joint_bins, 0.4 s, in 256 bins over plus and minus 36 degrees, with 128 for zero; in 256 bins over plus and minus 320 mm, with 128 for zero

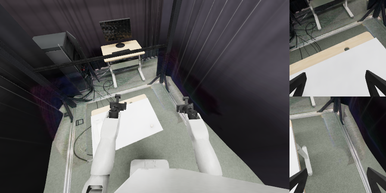R joints 7 -8 0 97 0 -41 0, 582 -284 397, 76 -7 -65, 1 -99 13, 90. L joints -6 9 0 -99 1 39 -1, 595 288 425, 80 7 -60, -1 -99 -14, 89. Torso joints -30. Base. Camera 161 58 1139, 58 0 -82, 0 -100 0

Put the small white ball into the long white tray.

128 128 128 128 128 128 128 253 128 128 128 128 128 128 128 252 128 136 127 124
